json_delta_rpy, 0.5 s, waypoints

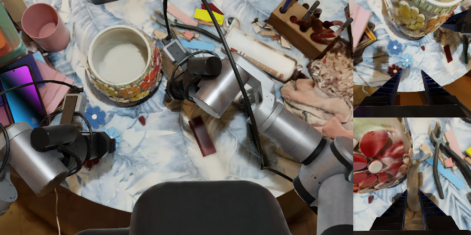R 419 -7 19, 31 36 -88, 61 -79 -11, 31. L 256 172 97, 24 -28 -93, -7 -96 27, 56. Camera 145 3 1107, 16 0 -99, -2 -100 0

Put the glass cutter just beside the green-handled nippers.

{"right": {"position": {"x": -23.4, "y": -24.5, "z": 28.3}, "rotation": {"roll": 0.1, "pitch": -0.2, "yaw": -0.1}, "grip": 0.00}, "left": {"position": {"x": 0.0, "y": -0.1, "z": 0.0}, "grip": 0.54}}
